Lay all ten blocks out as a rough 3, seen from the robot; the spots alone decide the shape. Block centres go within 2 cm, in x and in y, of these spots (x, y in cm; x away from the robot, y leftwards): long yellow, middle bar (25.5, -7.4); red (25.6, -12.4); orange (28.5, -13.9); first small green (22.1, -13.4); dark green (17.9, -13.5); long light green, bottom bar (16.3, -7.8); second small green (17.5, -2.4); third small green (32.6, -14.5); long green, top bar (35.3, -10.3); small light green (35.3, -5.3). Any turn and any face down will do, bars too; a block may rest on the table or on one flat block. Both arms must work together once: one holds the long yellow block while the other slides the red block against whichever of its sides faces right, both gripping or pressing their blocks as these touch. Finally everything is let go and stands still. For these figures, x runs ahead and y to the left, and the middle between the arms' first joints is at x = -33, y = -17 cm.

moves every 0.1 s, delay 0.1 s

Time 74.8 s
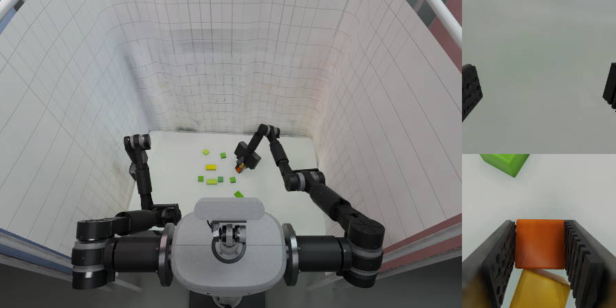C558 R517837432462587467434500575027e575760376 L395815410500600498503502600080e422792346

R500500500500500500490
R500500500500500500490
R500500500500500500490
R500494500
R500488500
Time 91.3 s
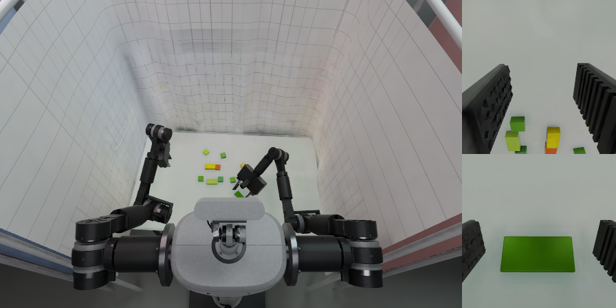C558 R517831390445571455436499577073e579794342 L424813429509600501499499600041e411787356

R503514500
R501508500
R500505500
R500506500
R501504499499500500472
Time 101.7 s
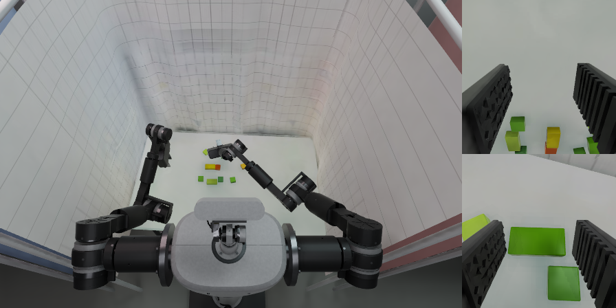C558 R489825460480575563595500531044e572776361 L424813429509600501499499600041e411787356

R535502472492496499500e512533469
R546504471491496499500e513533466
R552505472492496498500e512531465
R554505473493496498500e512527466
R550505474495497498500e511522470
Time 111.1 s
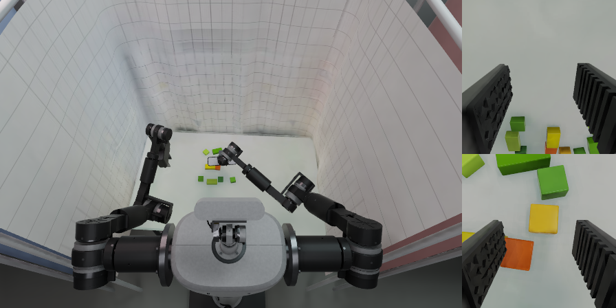C558 R494826438495587549599500510044e572777359 L424813429509600501499499600041e411787356

R518505465499495501500e513537461
R522504465499496501500e514534460
R525503467500497500500e513530461
R525502472500498499500e512525464
R520502478500499500500e509518471
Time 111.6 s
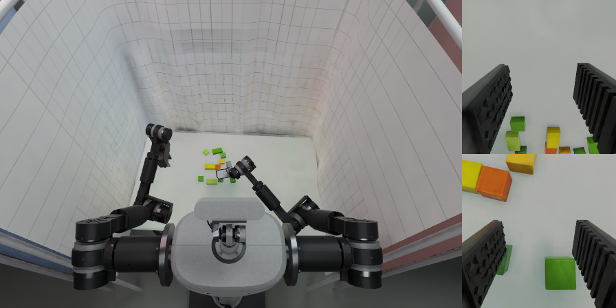C558 R504827422490587549598500519044e578793342 L424813429509600501499499600041e411787356

R512501487e506511482
R506502494e503505492
R501501498
hold
hold
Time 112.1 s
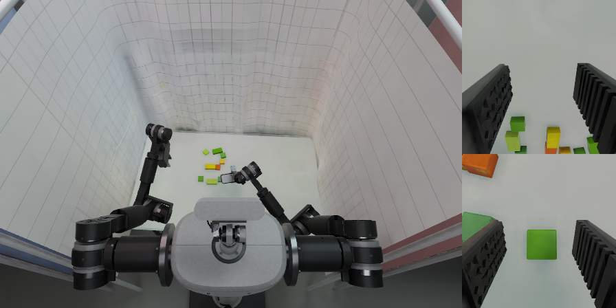C558 R509827417490587549598501520044e581797334 L424813429509600501499499600041e411787356

hold
R501506500
R501512500
R502515499
R501510499e509500504
R501510499e509499506
R501511502
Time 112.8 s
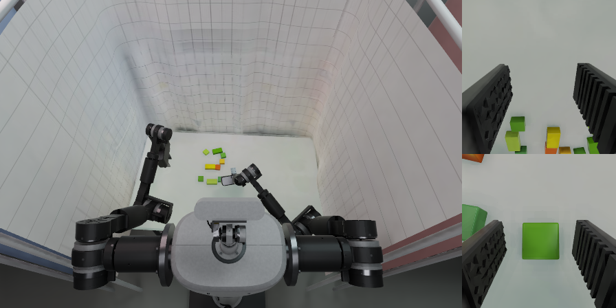C558 R509832416490587549598501519044e583798334 L424813429509600501499499600041e411787356

R501513500
R501508499
R501506499
R500506500
R500504500500499500472e504499505
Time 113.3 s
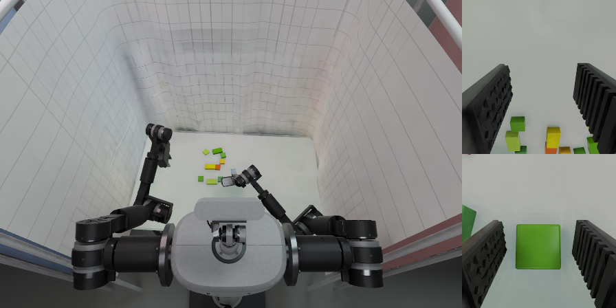C558 R509836417490587549598501520044e584798334 L424813429509600501499499600041e411787356

R500501500500499499472e504498505
R501500501500500499487
R500500500500500500490
R500500500500500500490
R500500500500500500490
R500494500
R500488500
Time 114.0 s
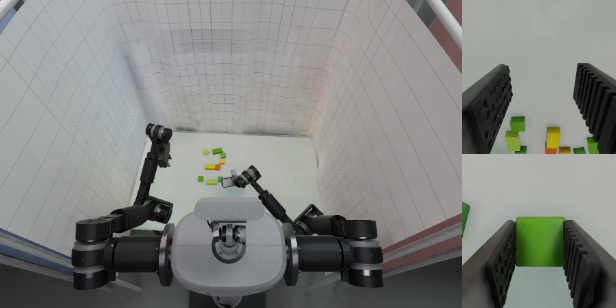C558 R510837417490587548598500520027e585798335 L424813429509600501499499600041e411787356

R499488501
R499488500
R500486500
R499485501e503495511
R499485501e503494512
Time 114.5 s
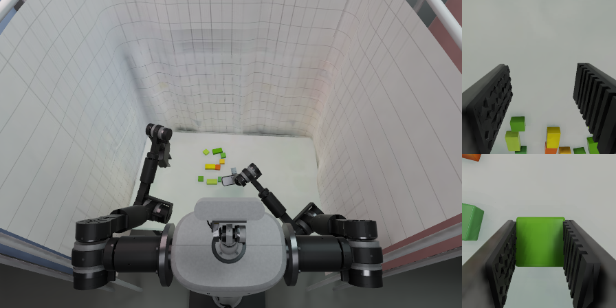C558 R510831416490587548598500520027e585797337 L424813429509600501499499600041e411787356

R500489502
R500496501
hold
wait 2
R496501503500502500490e496498503
R486502510499505501490e486491510
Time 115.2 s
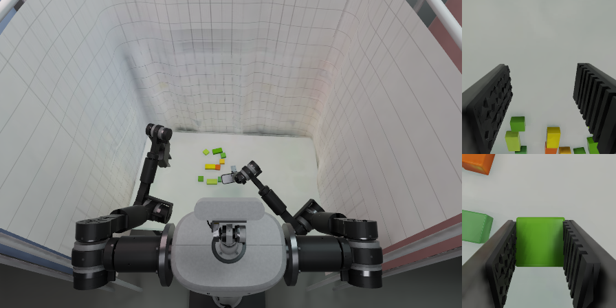C558 R509828417490587549598500519027e584795340 L424813429509600501499499600041e411787356

R473503516499507501490e475482519
R466501520500509500490e468475524
R465498520501509499490e466472524
R470496516501507499490e470474519
R481496510501504500490e480482512
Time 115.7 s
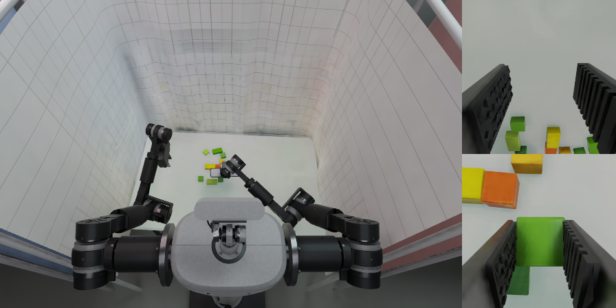C558 R497830425498587549600500504027e573786348 L424813429509600501499499600041e411787356

R491497504e492492505
R498499501
hold
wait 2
R499505500
R499510500
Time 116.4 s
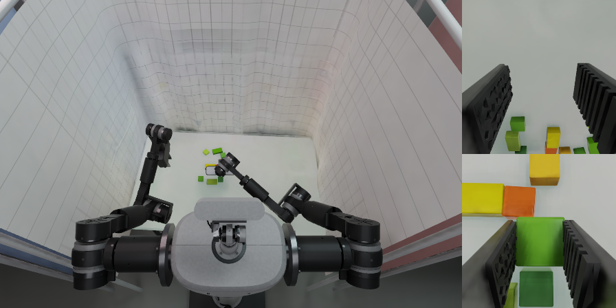C558 R493829427499587550600500502027e569782351 L424813429509600501499499600041e411787356

R500510499
R500508499e505497507
R500507500e506495509
R502505502
R502507501
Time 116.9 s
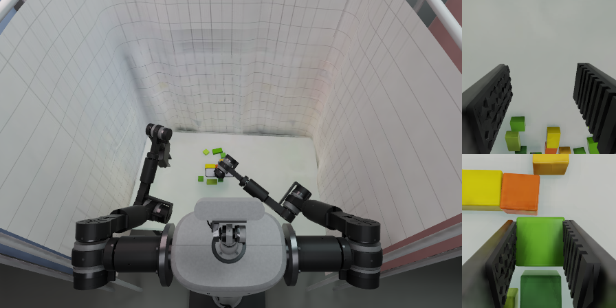C558 R492833427499587550600500502027e570782352 L424813429509600501499499600041e411787356

R500509500
R500508500
R501506499e503496506
R500503499500500499514e503496506
R501500501500500499508
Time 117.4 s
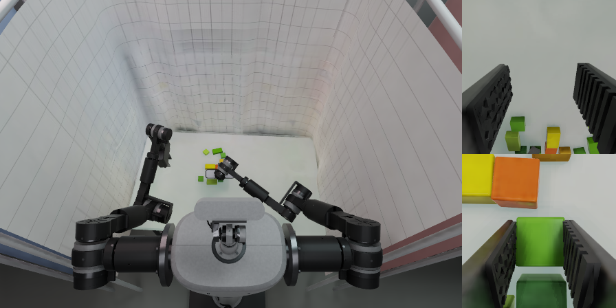C558 R492837426499587549600500502030e571782353 L424813429509600501499499600041e411787356

hold
hold
hold
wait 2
R500494500
R500488500
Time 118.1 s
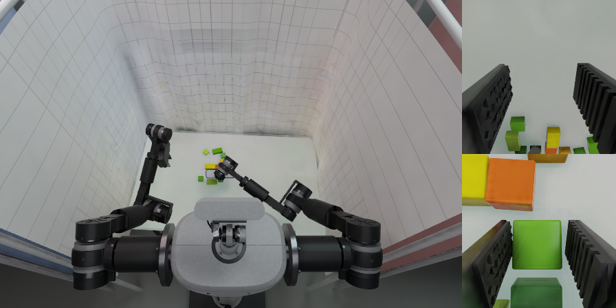C558 R493837427500587549600500501035e571781354 L424813429509600501499499600041e411787356

R500486501
R500489501
R499489501e504493509
R499487500e504492511
R501484502
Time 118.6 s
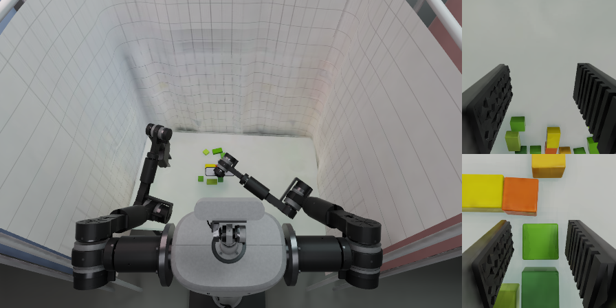C558 R492830427499587549600500501035e571779357 L424813429509600501499499600041e411787356

R501485501
R500485501
R499485501
R499487501e503492510
R500493501e504493508
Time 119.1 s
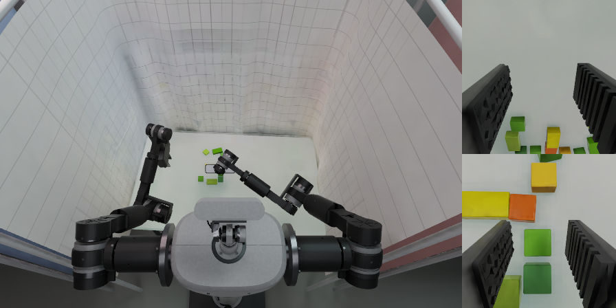C558 R493823427499587549600500501035e572777359 L424813429509600501499499600041e411787356

R501497502
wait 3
R500499500e500501499
R500497498499498500500e500504497
R501494497498496500500e500507494
R503492496497495501500e500510490
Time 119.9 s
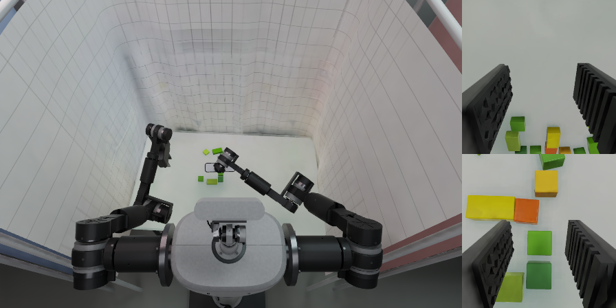C558 R493821427498587549600500504035e572776360 L424813429509600501499499600041e411787356

R506490496496494501500e500513487
R511490497495493501500e499514485
R515489499495493502500e499515483
R521490500496493501500e500516482
R528492500496493501500e500517480
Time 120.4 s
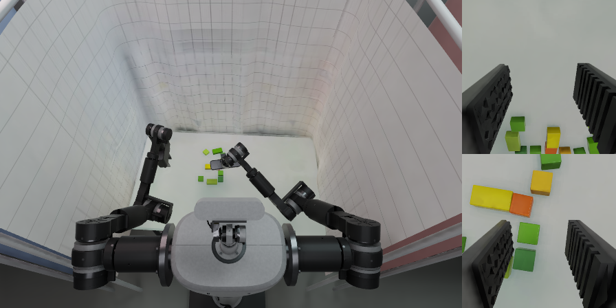C558 R498814426491590542598501518035e572782353 L424813429509600501499499600041e411787356

R533495501496494501500e500517479
R538498501497494500500e500516480
R541500499497495500500e501515480
R543503498497496499500e501514481
R542504497498497499500e501512482
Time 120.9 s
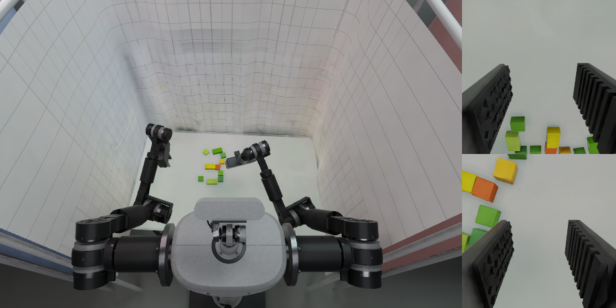C558 R516812426487593535595502531035e572790344 L424813429509600501499499600041e411787356

R538505496498498499500e501510484
R532506495498498499500e500508487
R524505496498498499500e500506490
R515503497e500503495
R506501499e501502497
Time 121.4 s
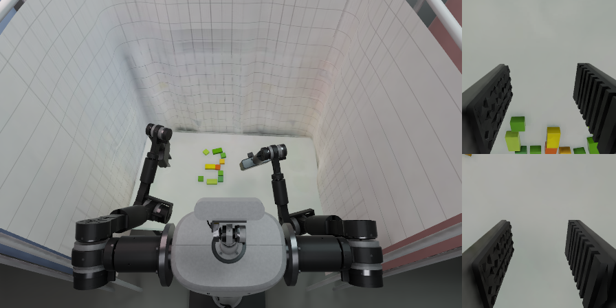C558 R532814425487594532593500536035e572794338 L424813429509600501499499600041e411787356

R501501500
hold
hold
hold
hold
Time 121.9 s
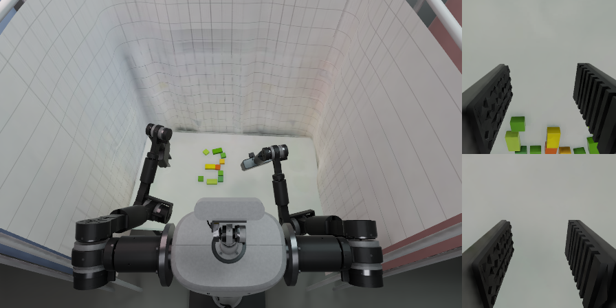C558 R533814425487594532593500536035e572794337 L424813429509600501499499600041e411787356

hold
hold
hold
hold
hold
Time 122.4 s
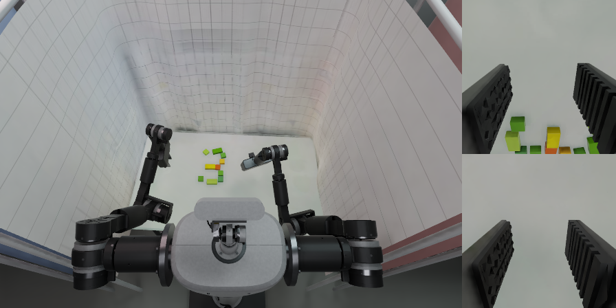C558 R533814425487594532593500536035e572794337 L424813429509600501499499600041e411787356

hold
hold
hold
hold
hold
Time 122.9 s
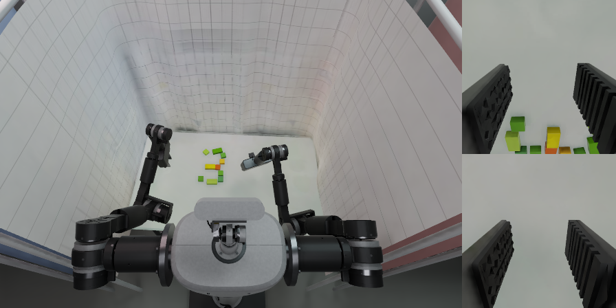C558 R533814425487594532593500536035e572794337 L424813429509600501499499600041e411787356

done
